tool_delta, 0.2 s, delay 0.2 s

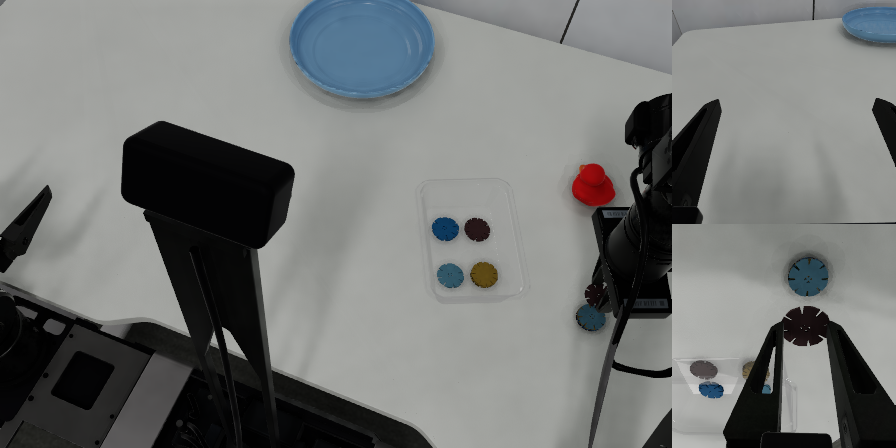R 271 624 269, -1 100 0, 1 0 -100, 28. L -343 574 371, 40 3 91, 91 6 -41, 97. Camera 690, 0 87 49, 100 0 0

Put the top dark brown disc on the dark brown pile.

R457456490501500499498
